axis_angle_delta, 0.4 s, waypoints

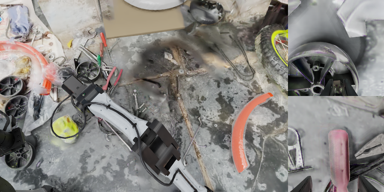R 346 159 73, 22 22 -95, 67 -74 -1, 49. L 201 422 60, 1 1 -100, 43 -90 0, 11. Camera 51 -50 859, 40 0 -91, -1 -100 0

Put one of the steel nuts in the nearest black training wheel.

right position: -0.1 -0.6 -4.8; rotation: -0.62 0.48 0.61 3.8; gripper: 5.0
left position: -0.2 -0.1 -2.0; rotation: -0.60 0.80 -0.04 1.1; gripper: 0.0
